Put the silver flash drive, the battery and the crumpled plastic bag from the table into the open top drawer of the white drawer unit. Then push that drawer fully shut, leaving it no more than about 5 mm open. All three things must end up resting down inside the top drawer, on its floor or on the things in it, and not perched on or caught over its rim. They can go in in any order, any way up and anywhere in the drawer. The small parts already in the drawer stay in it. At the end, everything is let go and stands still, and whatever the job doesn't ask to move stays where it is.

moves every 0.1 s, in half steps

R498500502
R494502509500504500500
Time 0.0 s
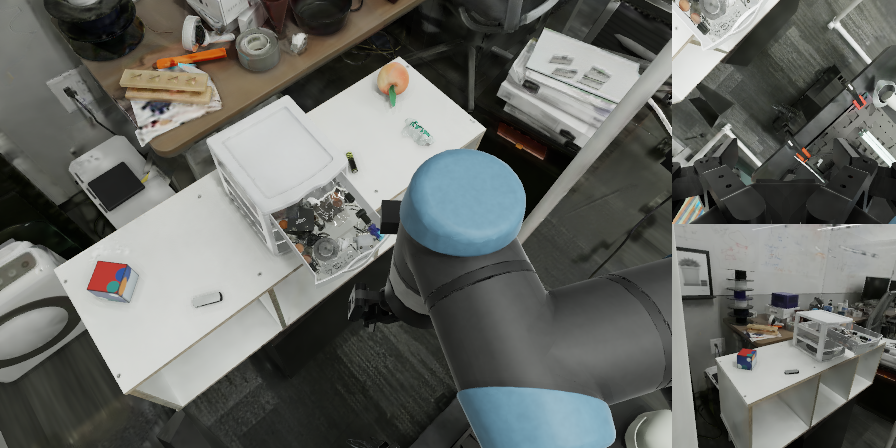C563 R521639287502600498600498494085

R483504519500510500500
R473508531500516500500
R459514544500524500500
R445520557502530500500
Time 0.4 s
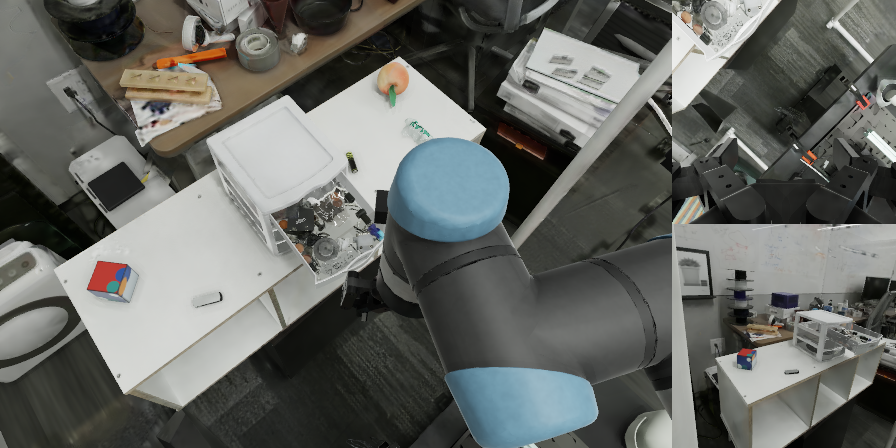C563 R519640289502600498599498489085

R431528567502536500500
R416536576502542500500
R403544583502546500500
R390554587502550500500
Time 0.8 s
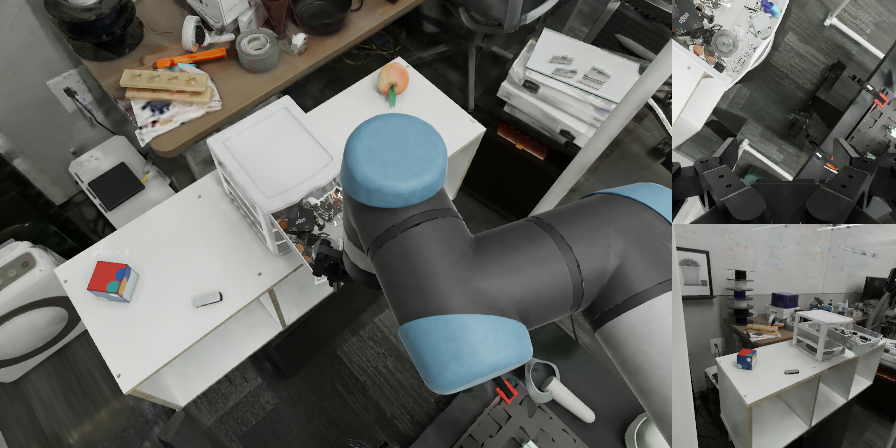C563 R511643298502600499597498474085

R378566587502554500500
R367578585502558502500
R356590581502560502500
R347600576500562502500
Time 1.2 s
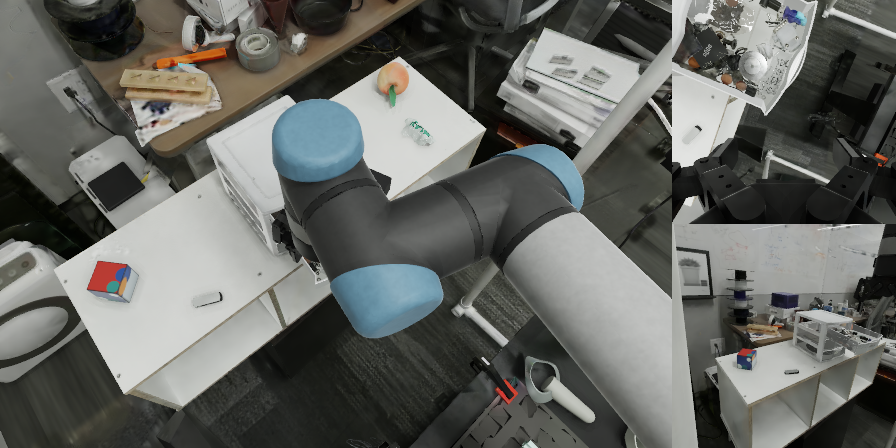C563 R494652310502600500586498450085

R341612567500564502500
R336620558500564500500
R336630548500562500500
R336636536500562500500
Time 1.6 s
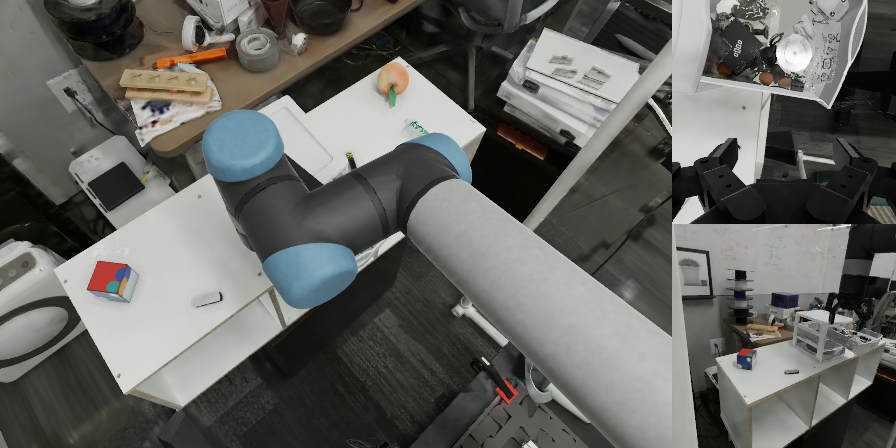C563 R475666318501600500570499428085

R340640525500560502500
R348642513500556502500
R356640504500554502500
R369634495500550500500
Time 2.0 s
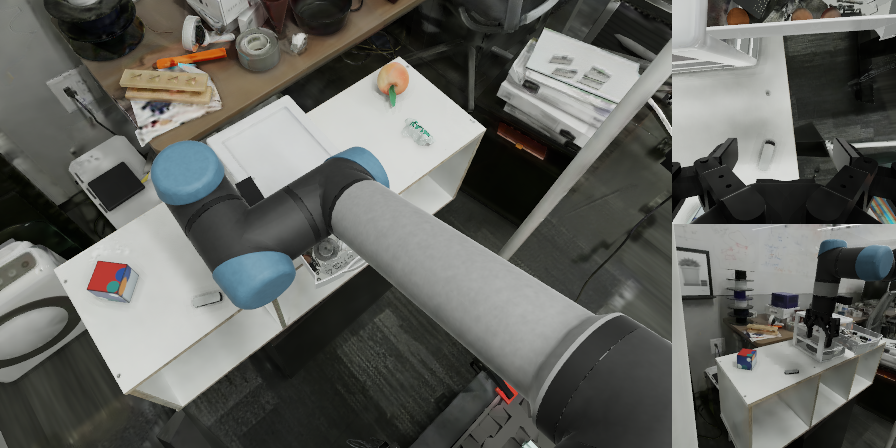C563 R457682321500600500551500414085

R382626489500544500500
R396614484500540500500
R414600483500532500500
R432582484500526500500
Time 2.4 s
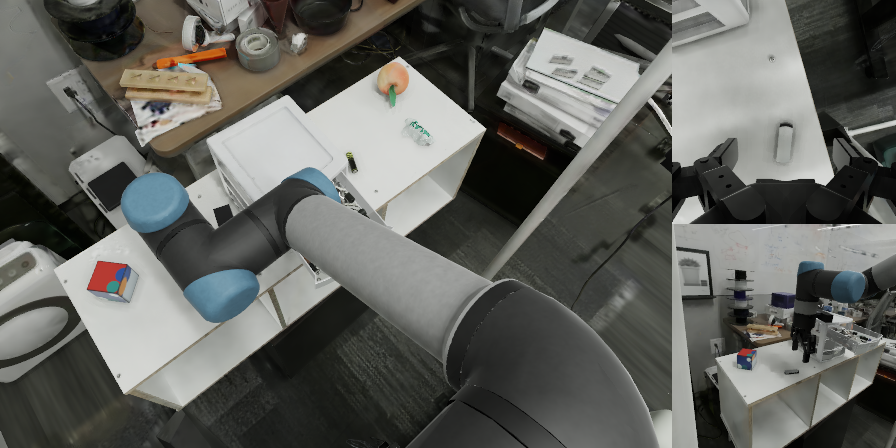C563 R444696320500600500535500406085

R451560487500518500500
R470540489500512500500
R482524493500506500500
R491514496
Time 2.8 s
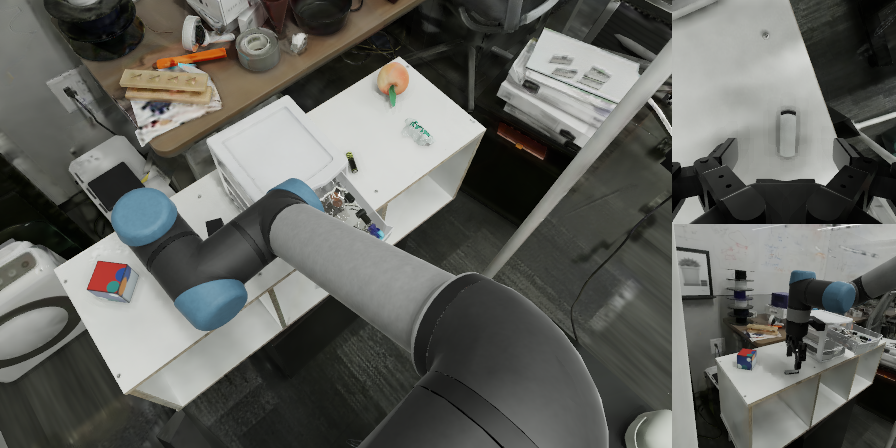C563 R439701319500600500529500404085

R495510497
R497506496
R497506496
R499504496
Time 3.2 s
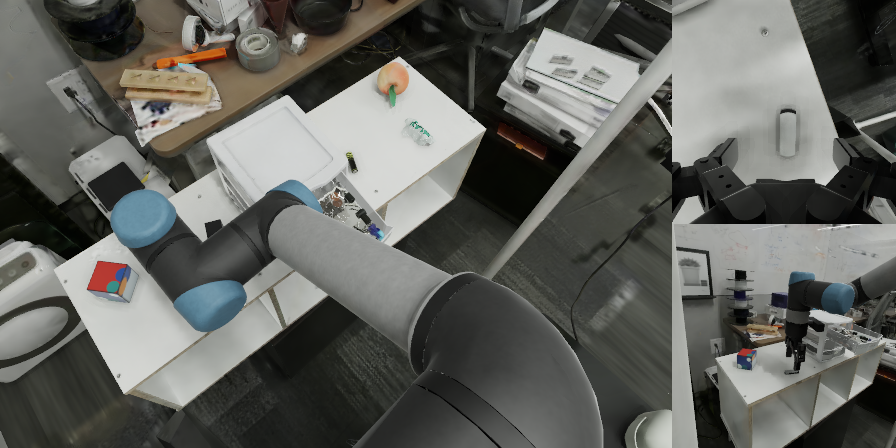C563 R439702318500600500529500404085

hold
hold
hold
hold
R500512500500502500460
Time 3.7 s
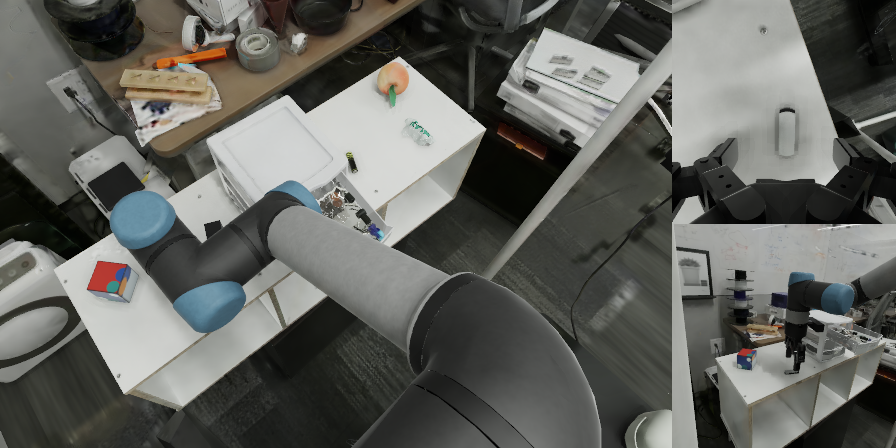C563 R438702318500600500529500404085

R502522498500502500460
R502530498500504500460
R502534498
R501534496498504500466
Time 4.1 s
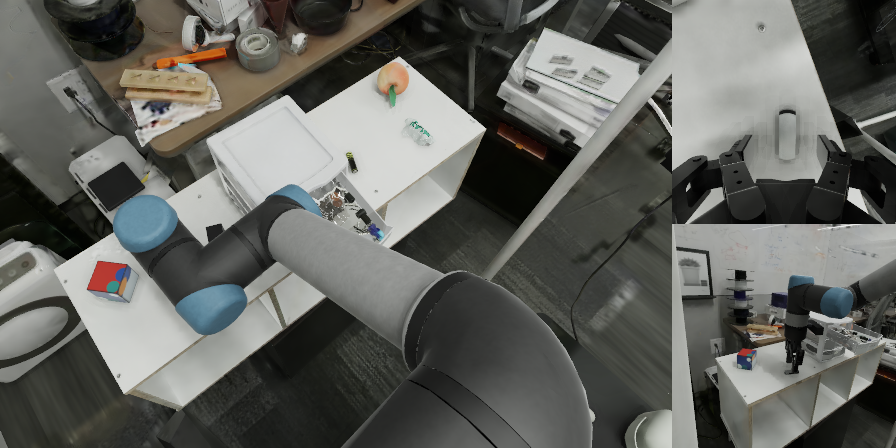C563 R438705318500600500528500404051

R501526496498502500481
R502520498498502500493
R502516498500500500493
R504512497
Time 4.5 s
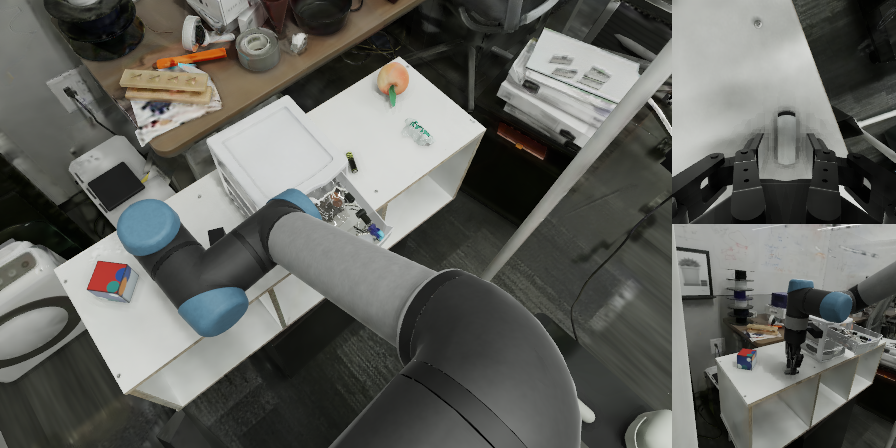C563 R438707318500600500527500404038

R504508497
R504506497500500498462
R504504499500500498462
R504504499500500498462
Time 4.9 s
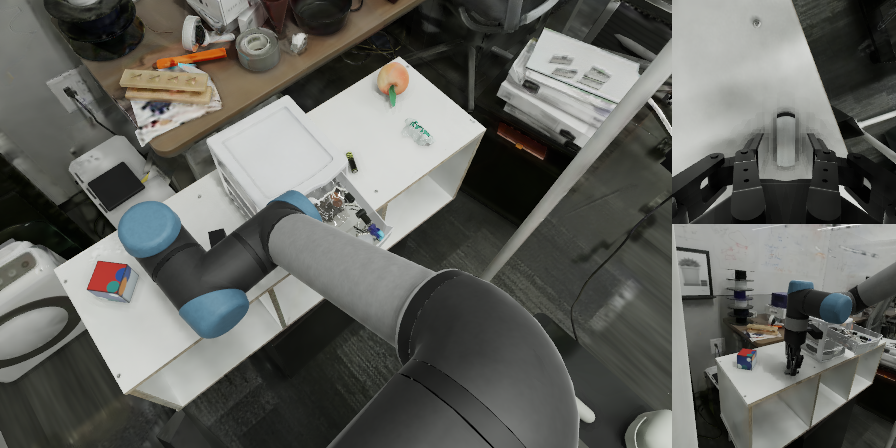C563 R438708318500600500527500404038

hold
R502502500500500500475
R500500500500500500484
R500500500500500500484
R500500500498500500484
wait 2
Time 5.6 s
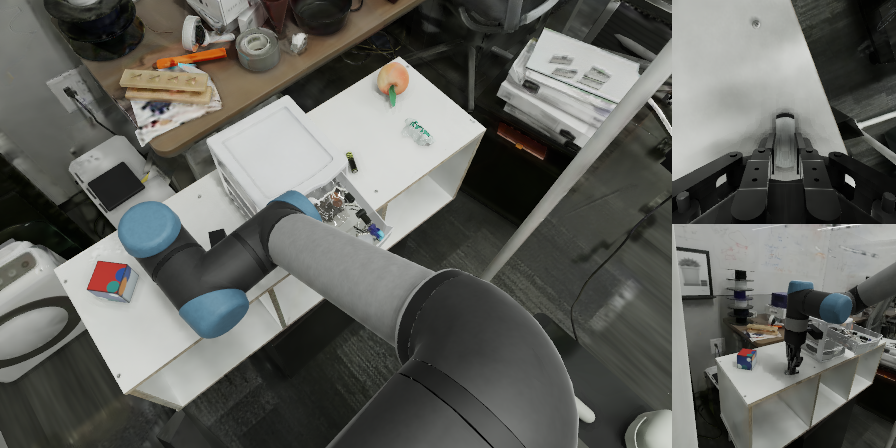C563 R439708318500600500527500404016

hold
hold
R500488500
R500476502
R500466502
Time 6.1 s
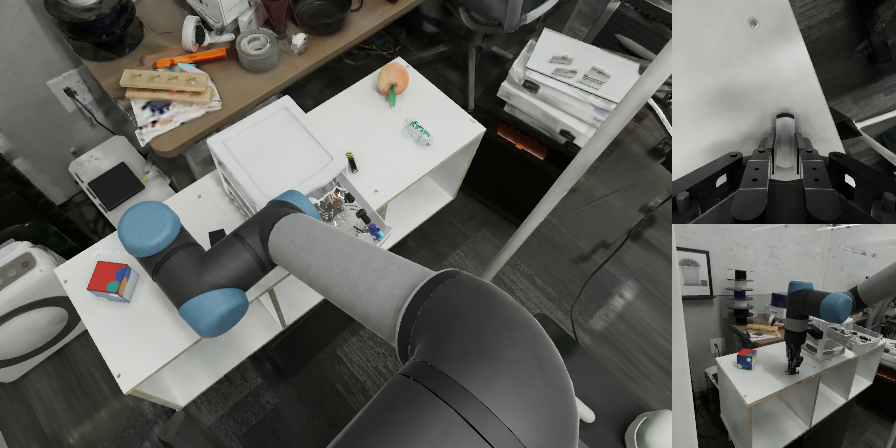C563 R439708317501600499527499404016

R500454502
R499446504
R497454505
R497464505
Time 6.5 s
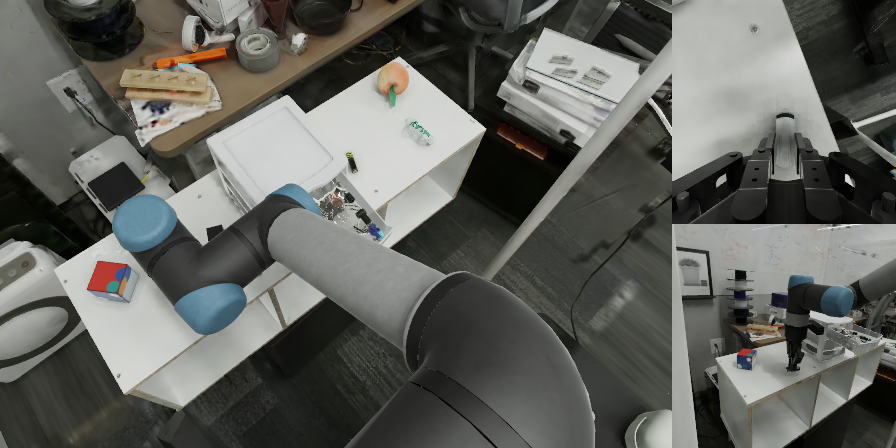C563 R439704317501600499527499404016

R497474507
R497480507
R497484507
R497484507
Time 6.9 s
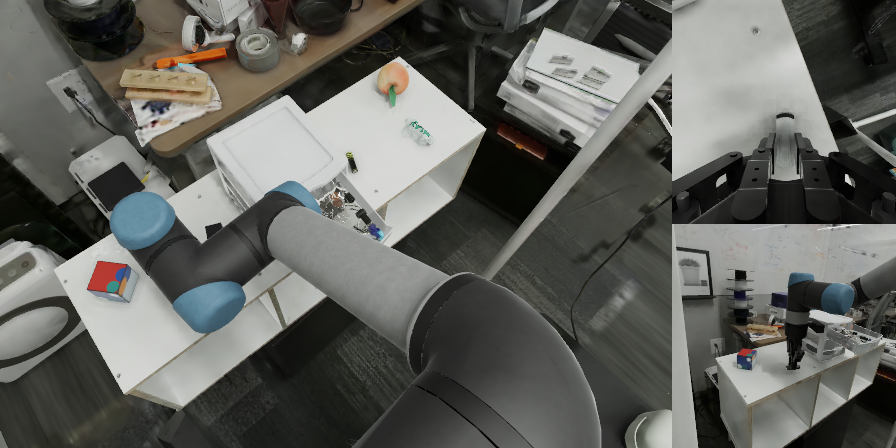C563 R439702317501600499527499404016

R497486507
R497490505
R498494502
hold
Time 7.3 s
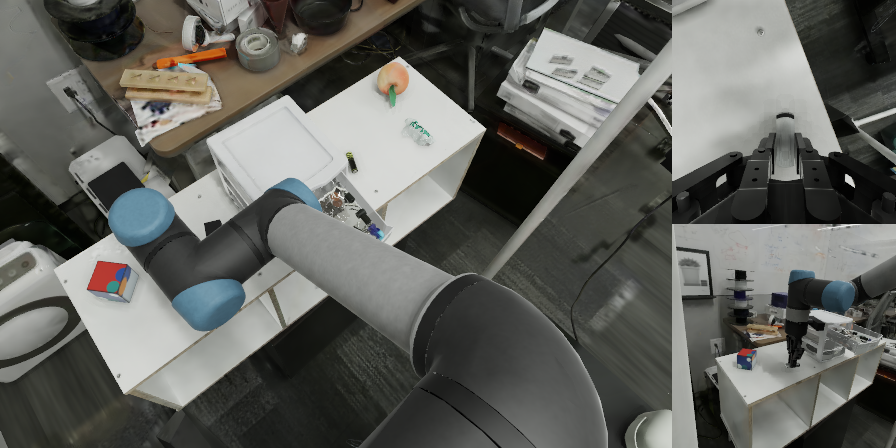C563 R439700318500600499527499404016

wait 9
R502502500
R504498501500496500490
R511492504500488500490
R518484507500480500490
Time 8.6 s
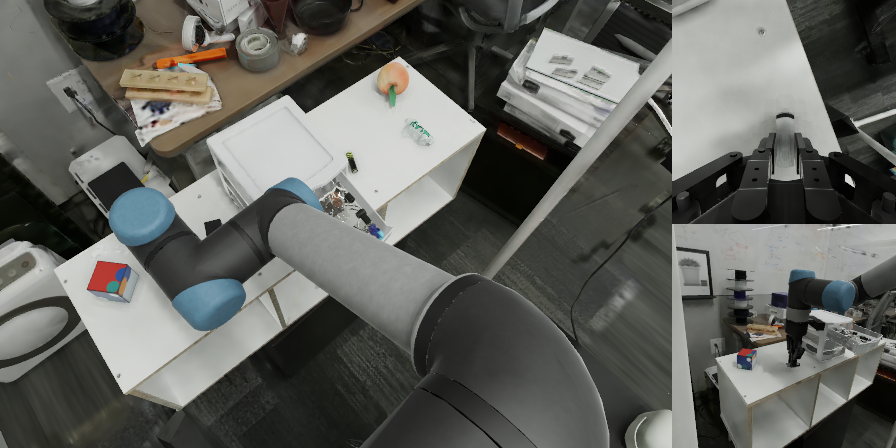C563 R439700318500600500529500404016

R525472512500470500490
R531464517500462500490
R538454520500454500490
R542448521500448500490
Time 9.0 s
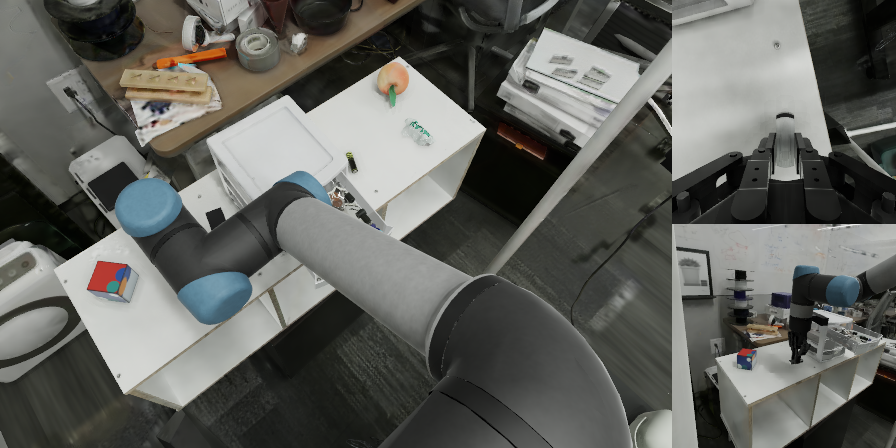C563 R442697320500600499543500410016

R549442522502440500490
R555438523502436500490
R559434522502430500490
R563430523500426500490
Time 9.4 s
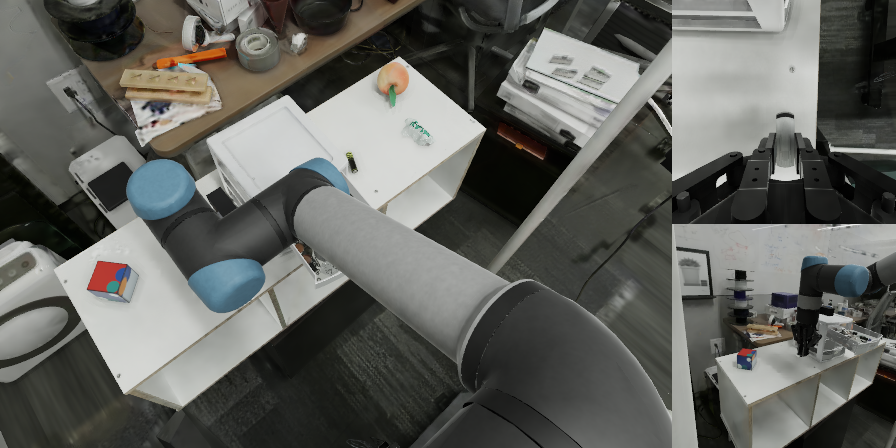C563 R448690322500600500565500424016

R567428520500424500490
R569428520500420500490
R570428518500420500490
R570430516500420500490
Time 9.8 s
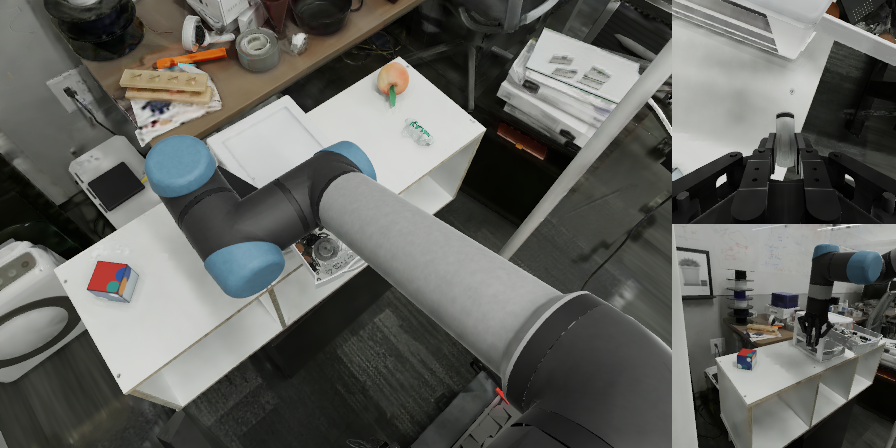C563 R456682325500600500586500449016

R570430514500420500490
R569432510500422500490
R567434508500424500490
R564438507500428500490
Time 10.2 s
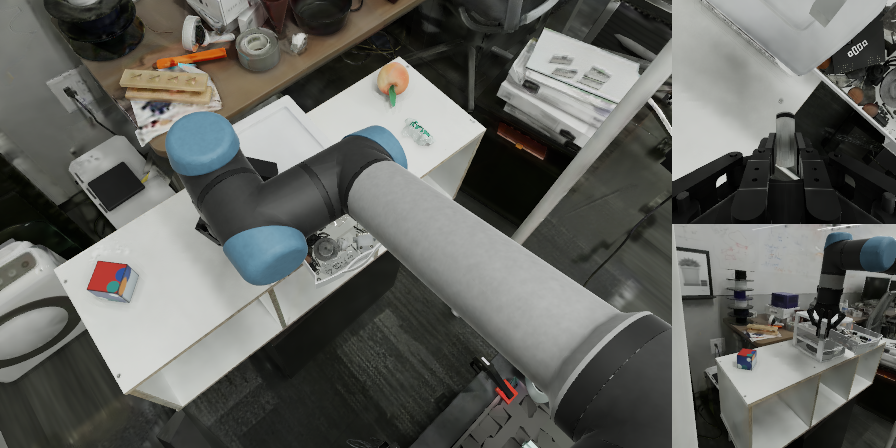C563 R464674326500600500598500480016

R562442505500432500490
R557448502500436500490
R551454501500442500490
R545460500500450500490
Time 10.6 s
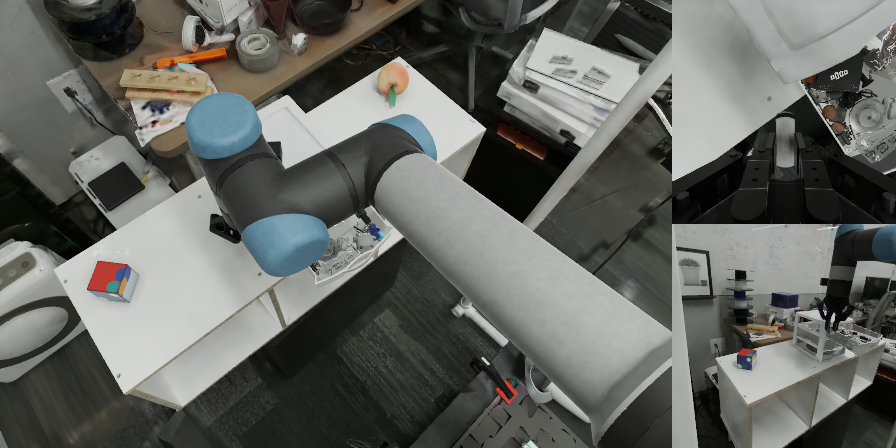C563 R471667327500600500600500507016

R538466499500458500490
R532472498500466500490
R524478500500476500490
R516484499500484500490
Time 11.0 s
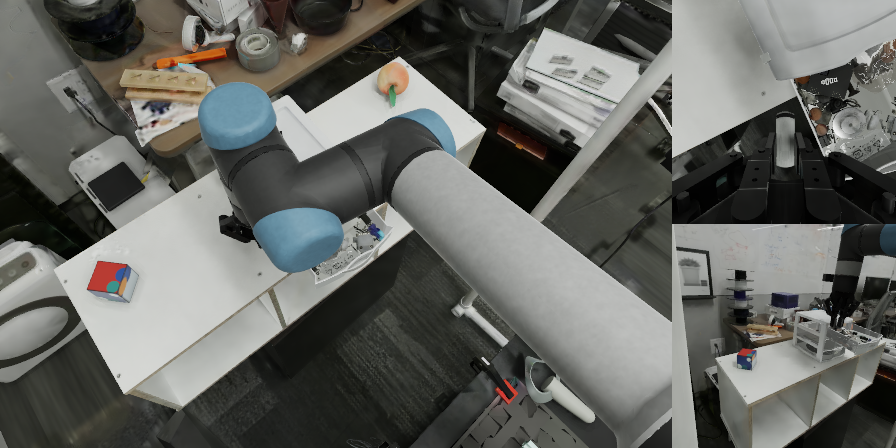C563 R474664327500600500598500522016

R510490500500492500490
R506494499
R504496499
R504496499
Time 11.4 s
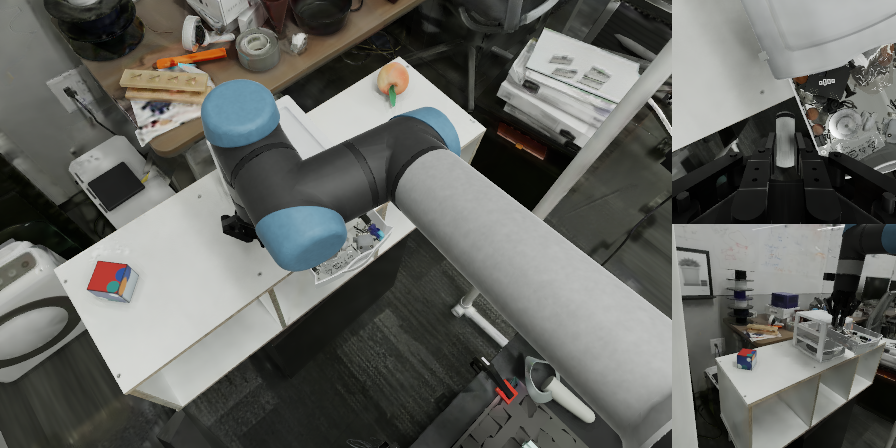C563 R475664327500600500597500524016

R502496500
hold
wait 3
R504502501500496500490
R515504505500488500490
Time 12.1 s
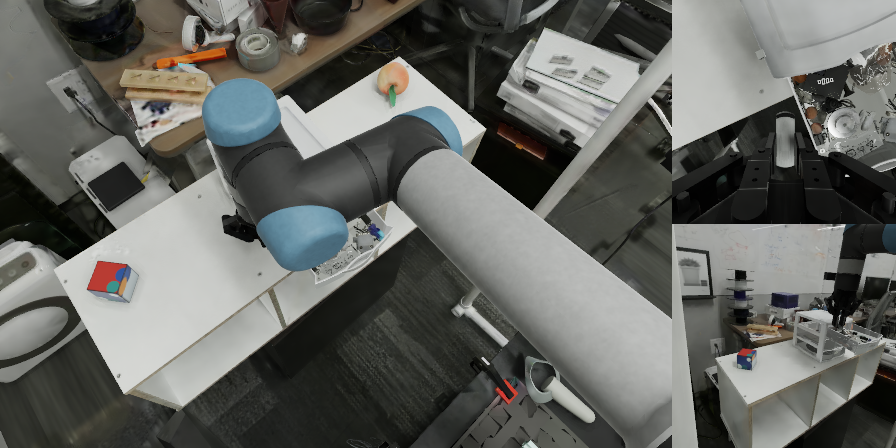C563 R476663327500600500597500525016

R532508510500476500490
R550510515500464500490
R564514519500454500490
R575516519500448500490
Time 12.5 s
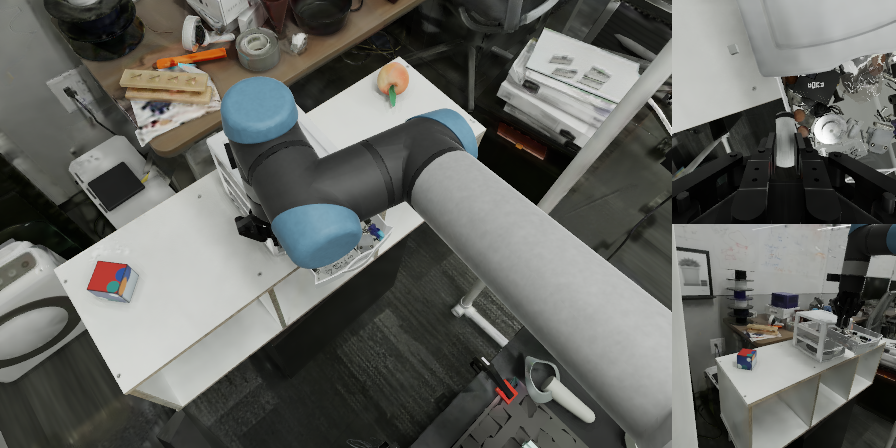C563 R481664328500600500593500537016

R577516519500446500490
R570516516500452500490
R555512510500462500490
R538510507500474500490
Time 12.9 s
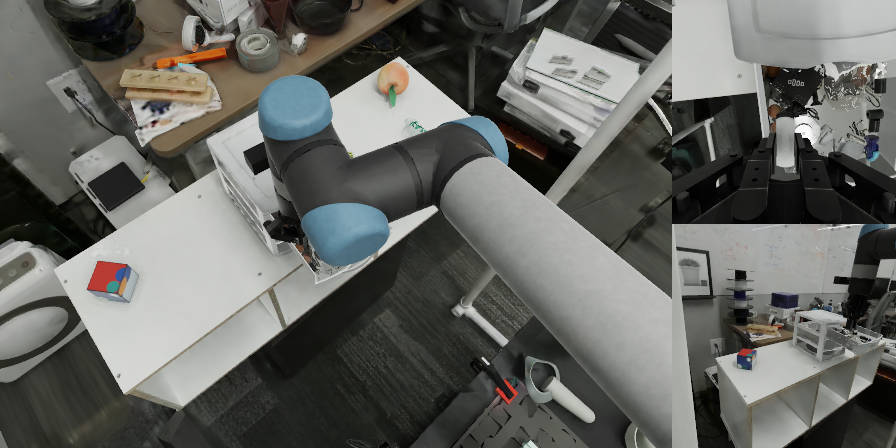C563 R489666330500600499583500555016

R521506504500484500490
R511504502500492500490
R504502501
hold
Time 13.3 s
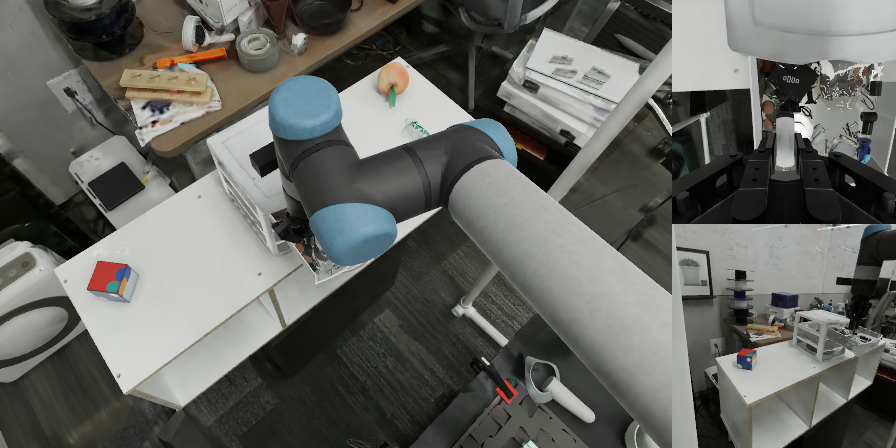C563 R491666331500600499581500559016

hold
hold
R500512500
R500524500
R500536500
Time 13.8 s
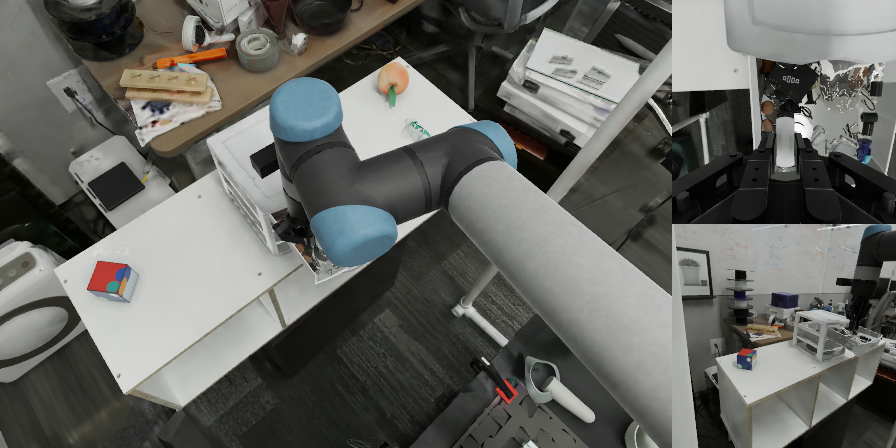C563 R491667331500600500580500559016

R500546500
R500550500
R500552500
R500550500
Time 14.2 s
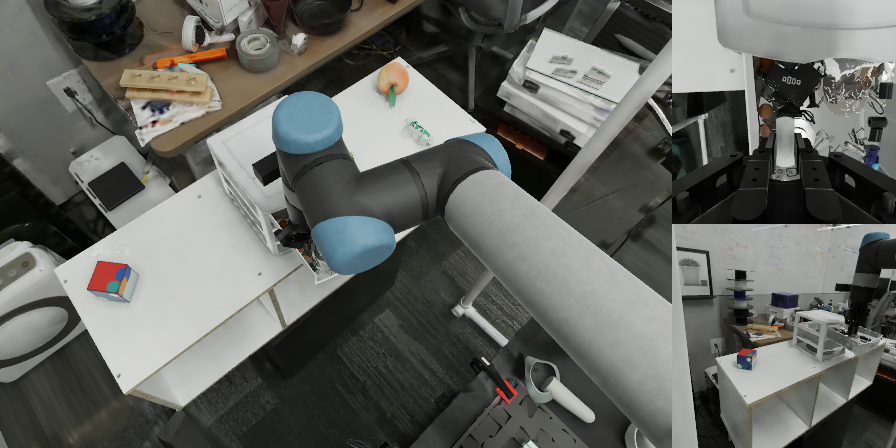C563 R491672331500600500580500559016

R500540500
R500530500
R500522500
R500516500500500500514
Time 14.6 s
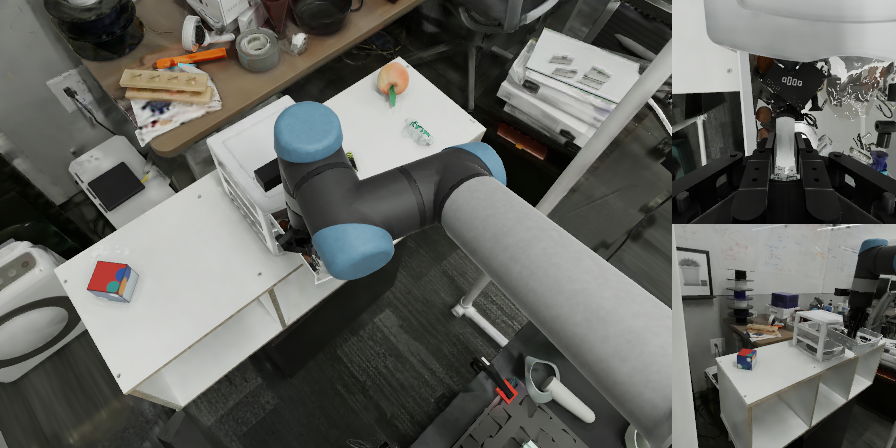C563 R491676331500600500580500559016

R500512500500500500507
R500508500500500500507
R500508500500500500507
R500506500
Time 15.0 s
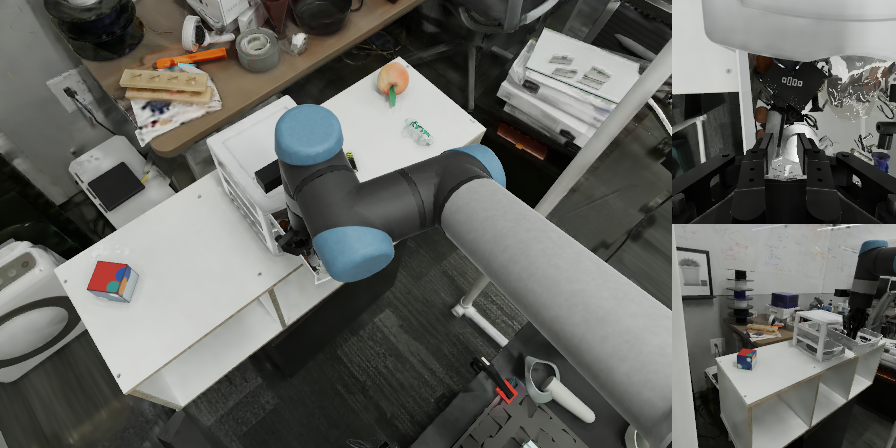C563 R491676331500600500580500559023

R500506500
hold
hold
hold
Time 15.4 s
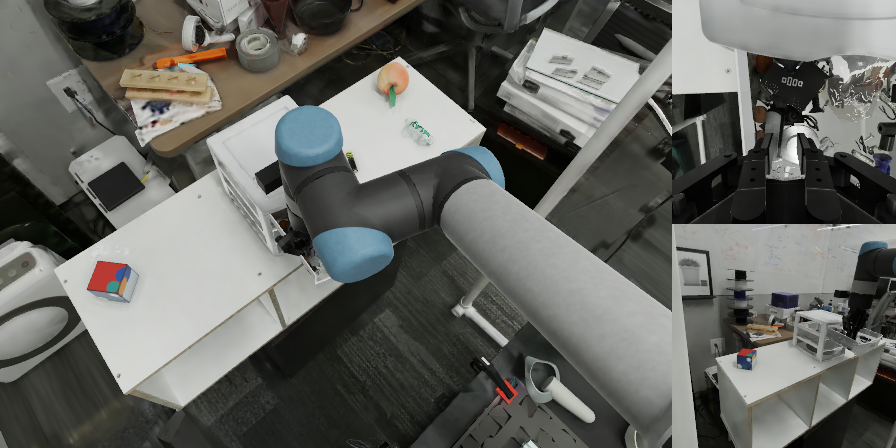C563 R491677331500600500580500559023

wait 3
R500486500
R500474500
R500462500
R500452502
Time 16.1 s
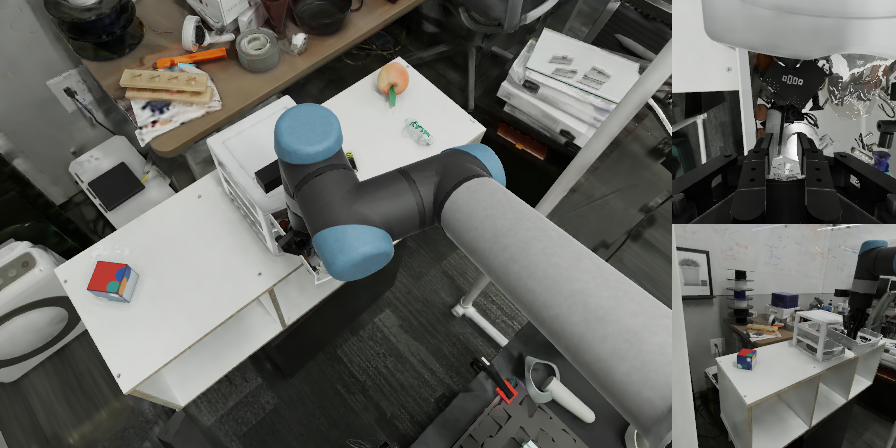C563 R491676330500600500580500559023

R500446502
R498446502
R498452502500500500513
R498456502502500500513
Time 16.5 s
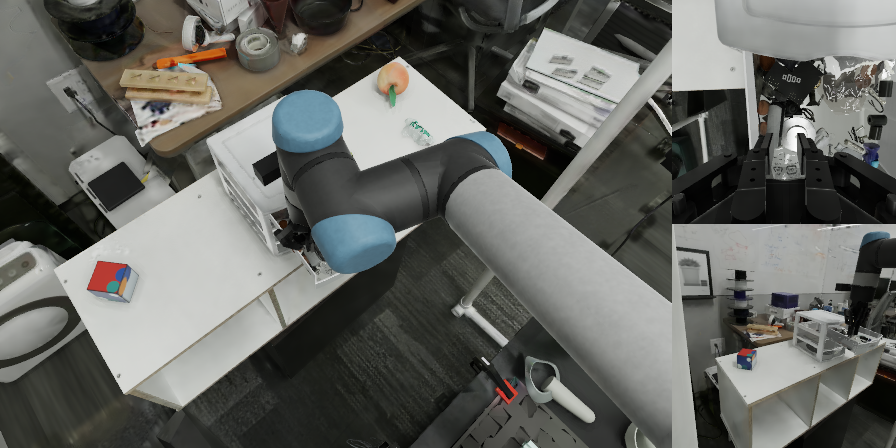C563 R491671330500600499580500559023

R498466502502500500513
R498474502502500502513
R498482502
R498486502
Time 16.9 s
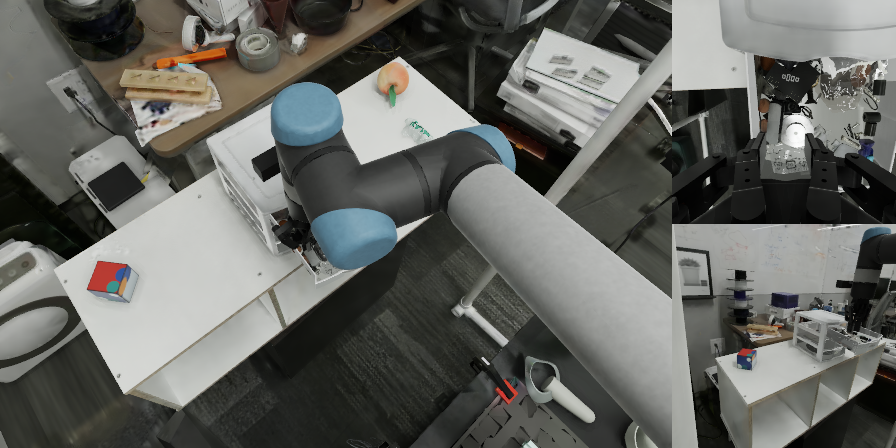C563 R492668330500600499581500559036

R498488502
R498488502
R498490502
R498492502
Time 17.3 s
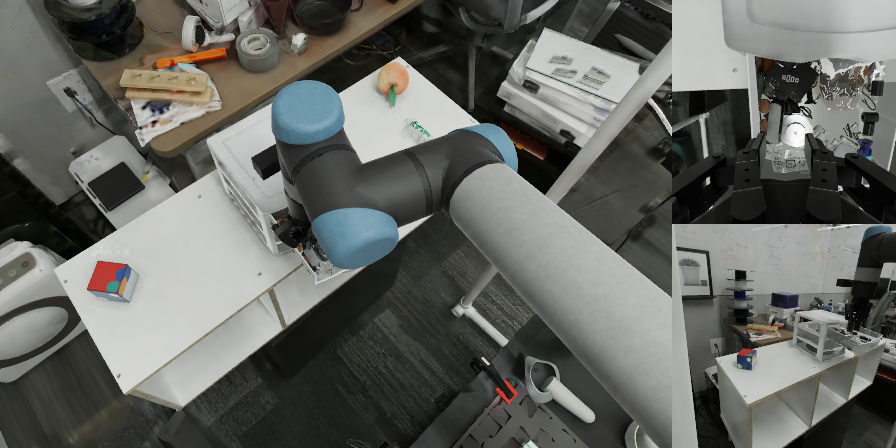C563 R491667331500600500580500559036

R498496500
hold
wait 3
R502498514
R509486551500502498500
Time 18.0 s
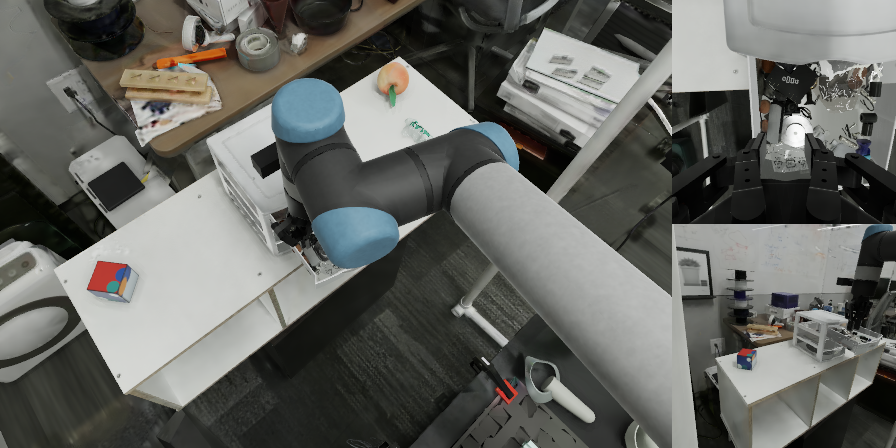C563 R491667331500600500580500559036

R521472606498504500500
R538458664498506500500
R561446713498508500500
R583442745498508500500
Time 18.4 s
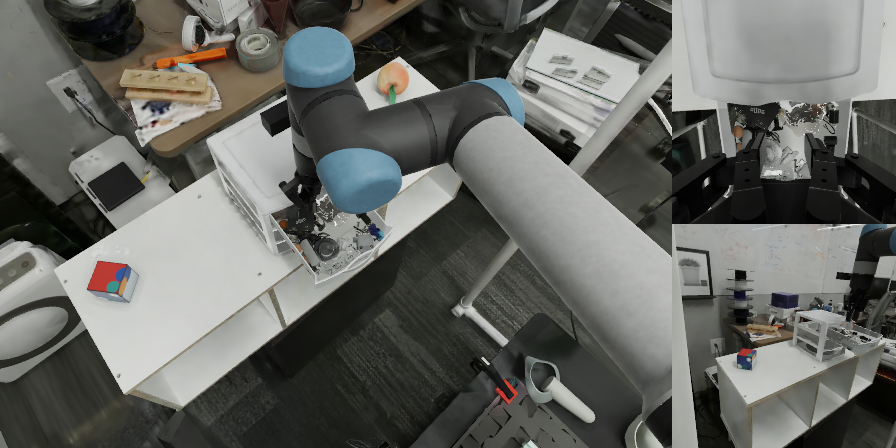C563 R495661348499600500582500558036

R572456696498508500500
R586460696498508500500
R594466684498508500500
R598472671498506500500
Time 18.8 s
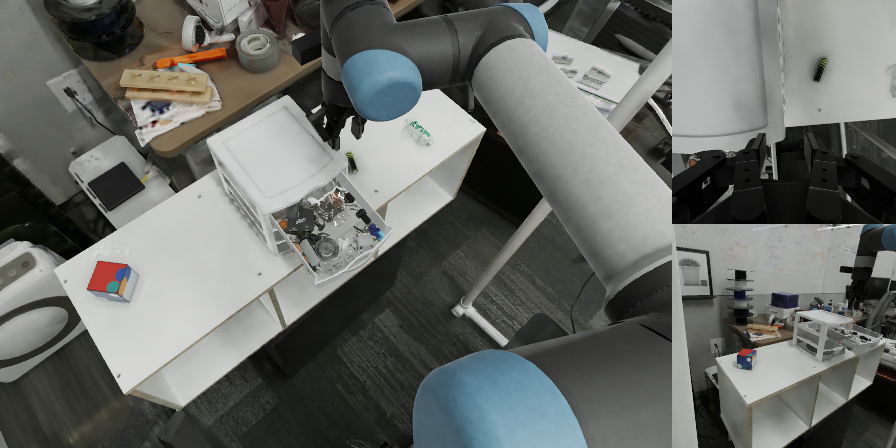C563 R505655373499600500584501555036

R586480639
R562490594
R539498556
R521502529
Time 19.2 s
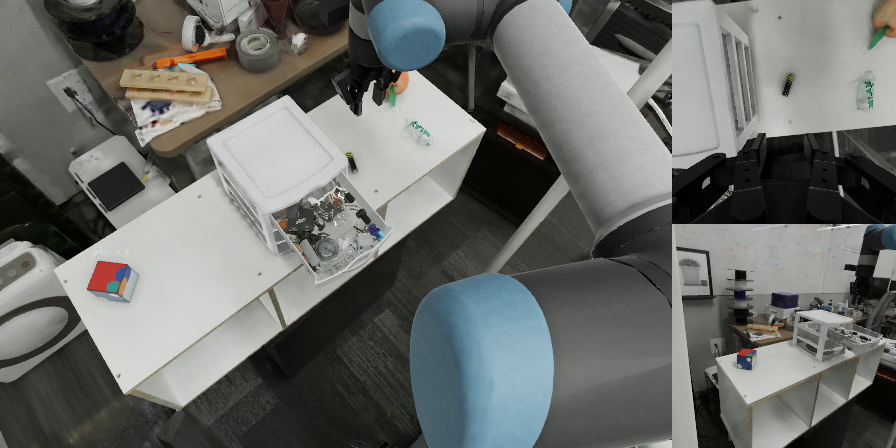C563 R513652386499600500584501554036

R511506514
R505506507
R500506500
R497504496
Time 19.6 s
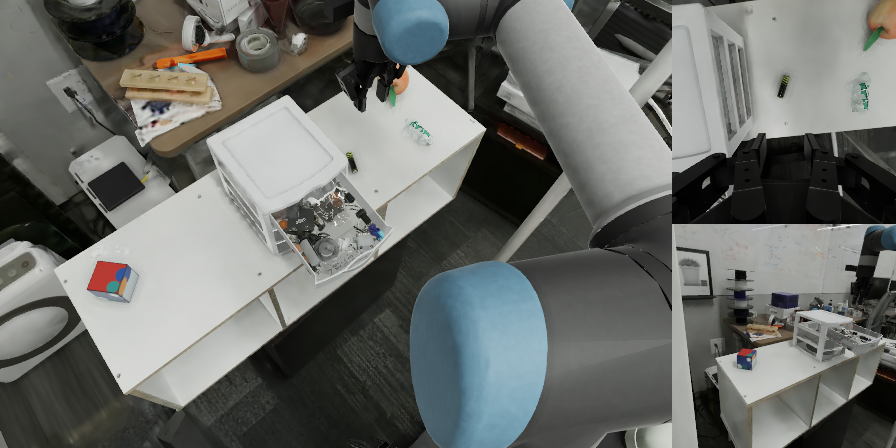C563 R514653388499600499584501554036

R495502495
R495500495
R497500494
R497500496
R497498496
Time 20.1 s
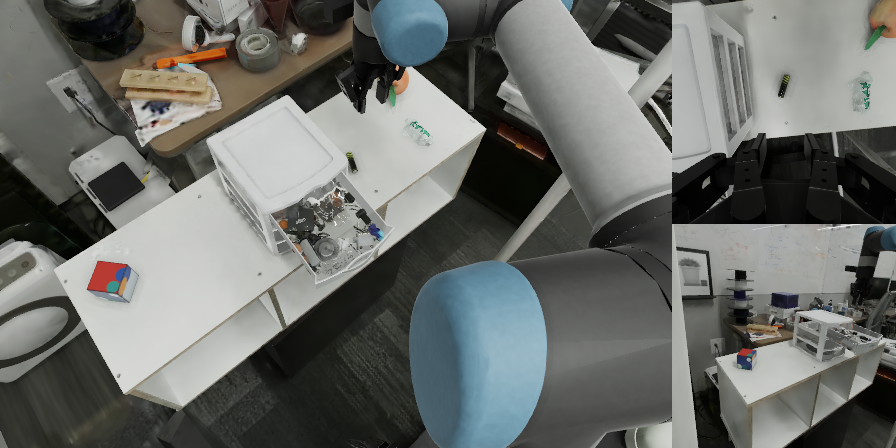C563 R514654388499600499584501554036

R498498498
R498496498
R498496500
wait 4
R498526511500506500500
R487596529500518502500
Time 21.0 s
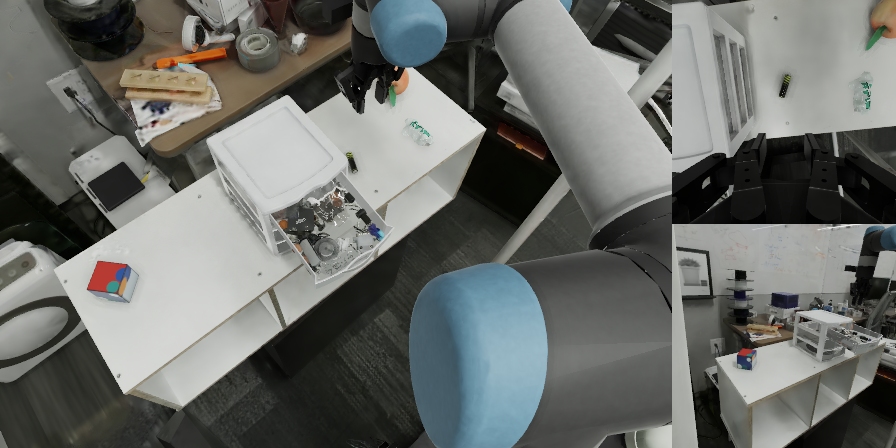C563 R514654388499600499585501553036

R474686547499534504500
R465770555497548507500
R471738542497540505500
R471750532495542505500
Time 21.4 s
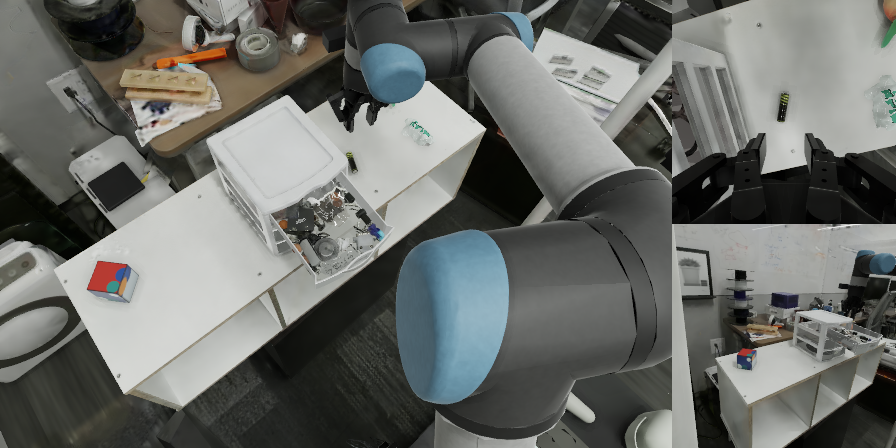C563 R510678394497600500592503539036

R477710516495534505500
R483656507496524503500
R490604502496516503500
R495562497498508500500
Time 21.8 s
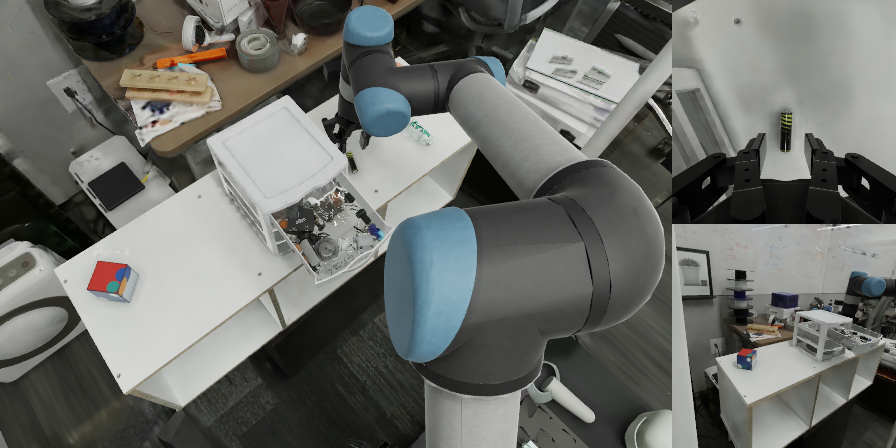C563 R508697396495600499596505528036

R499538496
R499524496
R499518496
R501514496
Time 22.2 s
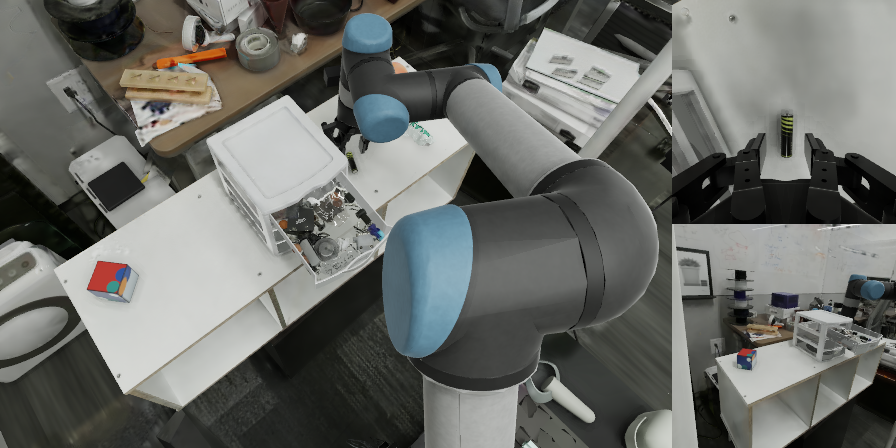C563 R508700396495600499596505527036

R501510496
R502504498
hold
hold
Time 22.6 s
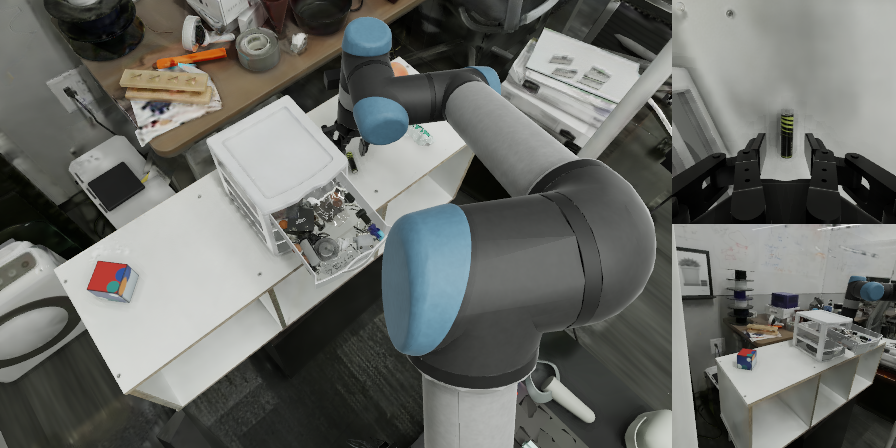C563 R508701395495600498596505527036

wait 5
R500496502
R500496502
R500508502501502504500
R500520500499502506500
R500530500499504506500
R502538498497504509500
R503542495497504507500
